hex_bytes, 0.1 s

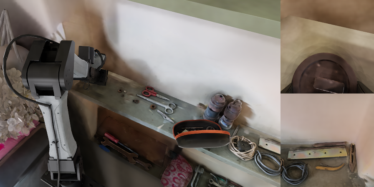R 506 387 172, 39 54 75, 88 2 -48, 98. L -179 667 714, 13 73 67, 98 2 -21, 54. Camera 1149, 0 74 68, 100 -1 0

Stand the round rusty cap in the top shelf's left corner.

800800800800800800000801805800800800800CE9
